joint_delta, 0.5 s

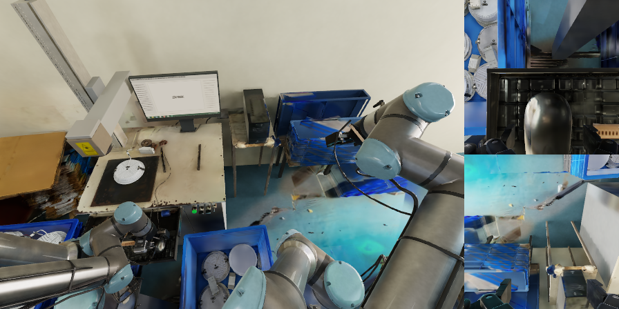R joints 44 -127 111 -94 -70 -42, 370 -448 431, 48 0 -88, 1 100 0, 87. L joints 36 -99 161 -152 -90 -56, 234 283 -11, 0 -1 -100, -3 100 -1, 80. Camera -69 -67 928, 65 -2 -76, -5 -100 -2

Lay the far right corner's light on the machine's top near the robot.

L500380466654500495460
